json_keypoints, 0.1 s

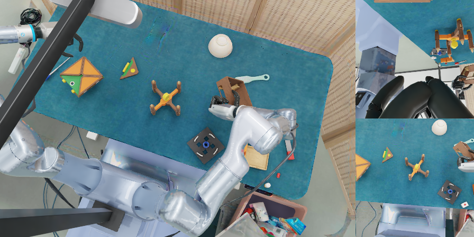R 451 -231 222, 83 -6 -56, -42 59 -69, 51, tips -24 84 126, -42 125 148, -39 76 93, -50 75 74, -64 75 60. L 396 353 279, -36 -67 -64, 88 -47 -1, 29, tips 11 94 121, 34 115 149, 30 72 85, 43 78 70, 57 75 56. Camera 7 -193 1224, 28 10 -95, 34 -94 0
{"right": {"points": [352.0, -223.7, 289.0, 466.3, -252.3, 246.7, 436.6, -209.9, 197.8], "thumb": [-24.4, 84.5, 126.3], "index": [-41.6, 124.6, 148.0], "middle": [-39.0, 75.8, 92.5], "ring": [-50.4, 75.3, 73.7], "little": [-64.1, 74.9, 59.6]}, "left": {"points": [440.1, 433.5, 356.2, 418.0, 341.0, 279.0, 374.7, 364.1, 279.3], "thumb": [11.2, 93.8, 121.2], "index": [33.9, 115.2, 148.5], "middle": [29.7, 71.6, 85.2], "ring": [42.6, 78.5, 69.8], "little": [56.5, 74.9, 56.3]}}

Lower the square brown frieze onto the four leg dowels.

{"right": {"points": [338.0, -214.4, 285.1, 446.7, -217.8, 232.9, 436.0, -206.5, 215.3], "thumb": [-24.5, 84.4, 126.5], "index": [-41.6, 123.8, 147.9]}, "left": {"points": [440.0, 433.3, 356.3, 420.1, 339.7, 279.1, 372.5, 365.0, 279.5], "thumb": [11.1, 94.1, 120.8], "index": [33.9, 114.6, 148.4], "ring": [42.5, 78.5, 69.7]}}
